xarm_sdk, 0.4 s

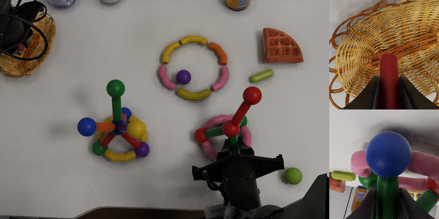R 209 -124 52, 77 -4 -63, -11 97 -20, 17. L 415 327 79, 11 11 -99, 78 -62 2, 17. Camera -2 4 805, 36 1 -93, 2 -100 -1
right.set_servo_cartesian([208.9, -124.3, 51.6, -162.1, 48.3, -159.7])
right.set_gripper_position(147)
left.set_servo_cartesian([414.9, 327.2, 78.5, 178.8, -9.0, 51.9])
left.set_gripper_position(142)

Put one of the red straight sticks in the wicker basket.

right.set_servo_cartesian([208.9, -124.2, 51.7, -162.0, 48.3, -159.6])
right.set_gripper_position(44)
left.set_servo_cartesian([413.5, 331.5, 62.9, 179.6, -9.0, 51.8])
left.set_gripper_position(11)
